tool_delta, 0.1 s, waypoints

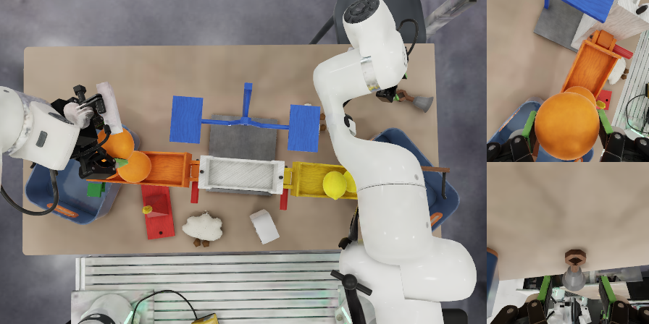R 441 872 236, 59 77 -24, 38 0 93, 55. L -235 627 54, 35 94 -6, 35 -19 -92, 67. Camera 931, 2 100 3, 100 -2 0

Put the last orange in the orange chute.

R500501498500498500501 L527543523498507526460
